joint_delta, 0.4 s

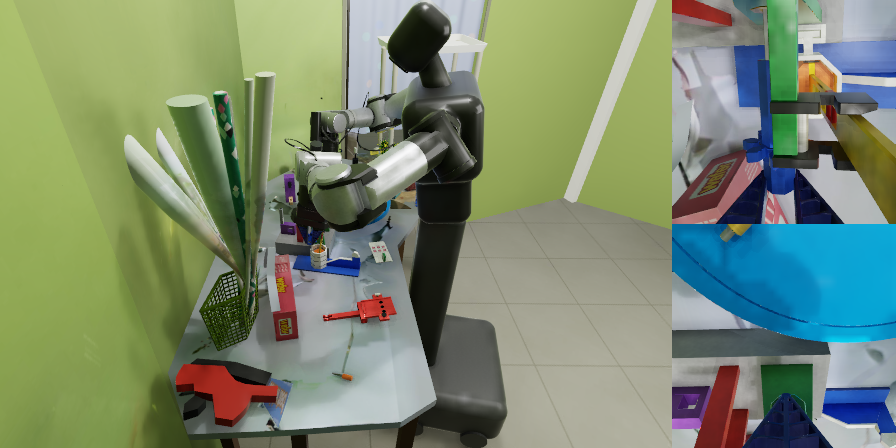R joints -51 -43 42 -104 -69 85 56, 345 -70 133, -1 25 -97, -100 -3 0, 0. L joints -61 63 -63 -119 66 76 108, 338 161 135, 12 -12 -99, -99 -1 -12, 19. Camera 58 1124 886, 17 -81 -57, -98 -20 0

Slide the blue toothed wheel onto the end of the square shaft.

L496490498504498505495481
